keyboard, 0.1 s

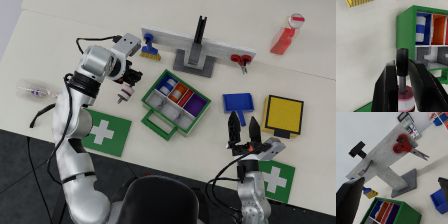R 187 781 190, -3 0 100, 70 71 2, 80. L -87 820 316, 45 89 10, 78 -33 -54, 13. Camera 940, 0 97 26, 100 0 0

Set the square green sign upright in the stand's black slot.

L> d4 r1 s4 e3 j1 x13
